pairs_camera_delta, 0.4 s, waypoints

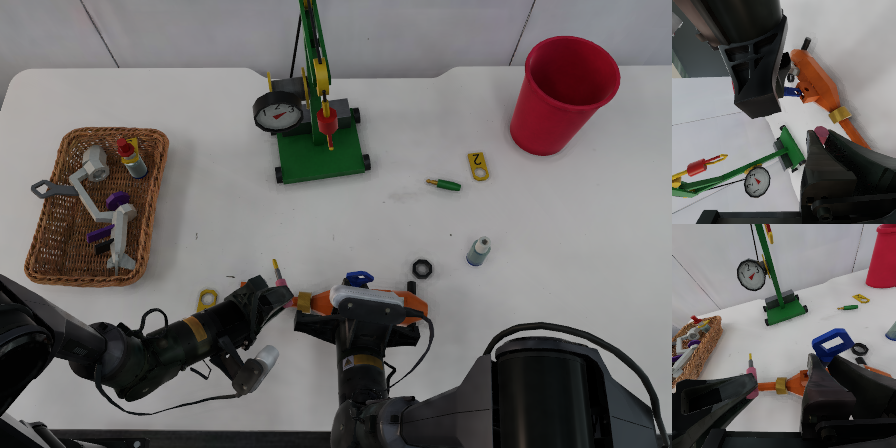R 25 93 754, -4 -61 80, 97 16 17, 17. L -79 108 765, 70 -26 66, -39 64 67, 14. Camera 853, -2 -43 -90

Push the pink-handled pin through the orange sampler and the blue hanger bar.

R: position x=-4 y=+6 z=+12 rotation rx=+0.0 ry=-0.1 rz=-0.7 grip=-17 | L: position x=+0 y=+0 z=+0 rotation rx=+0.0 ry=+0.0 rz=-0.1 grip=-14
